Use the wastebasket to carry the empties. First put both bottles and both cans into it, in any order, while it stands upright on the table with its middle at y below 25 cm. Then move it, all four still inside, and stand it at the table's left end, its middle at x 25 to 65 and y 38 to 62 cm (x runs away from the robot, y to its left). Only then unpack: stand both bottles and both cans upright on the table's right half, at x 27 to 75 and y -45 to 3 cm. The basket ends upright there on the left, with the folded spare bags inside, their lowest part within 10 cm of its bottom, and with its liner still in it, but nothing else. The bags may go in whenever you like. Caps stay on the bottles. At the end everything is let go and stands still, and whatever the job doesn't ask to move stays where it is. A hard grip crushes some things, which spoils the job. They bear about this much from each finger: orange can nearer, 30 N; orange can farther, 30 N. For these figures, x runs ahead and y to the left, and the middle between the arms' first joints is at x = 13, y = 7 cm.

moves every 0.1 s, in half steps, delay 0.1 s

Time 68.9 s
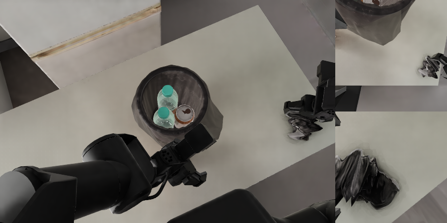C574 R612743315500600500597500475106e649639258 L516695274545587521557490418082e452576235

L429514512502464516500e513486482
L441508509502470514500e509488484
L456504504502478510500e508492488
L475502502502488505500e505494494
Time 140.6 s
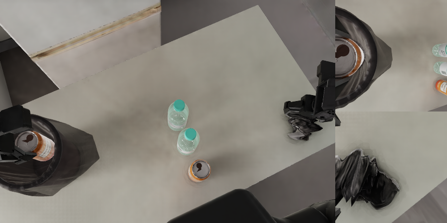C574 R612743315500600500597500475106e649639258 L416678283530595506524498403057e403608196

L520396518
L541406531
L559416540
L564422542
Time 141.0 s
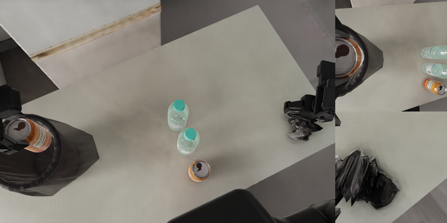C574 R612743315500600500597500475106e649639258 L422661287530595507525499403057e406601197

L540456527
L513484510
hold
hold
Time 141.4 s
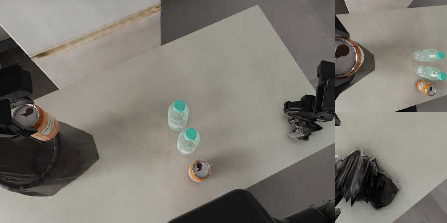C574 R612743315500600500597500475106e649639258 L428653291530595507524500403057e410595202

hold
L502502505e501498507
L501510522498500504500e507494527
L504524546497502512500e515492555
L511542568497506516500e522494582
L524560588495510515500e529502605
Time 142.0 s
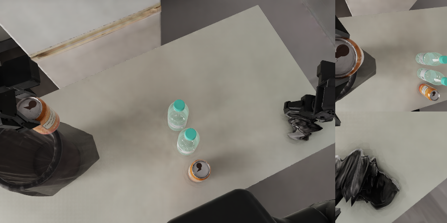C574 R612743315500600500597500475106e649639258 L428656298525597506524500403057e412595210

L544582601496516514500e537518626
L573602610497520512500e545536639
L604622606497524507500e556558644
L636638598497526503500e564578641
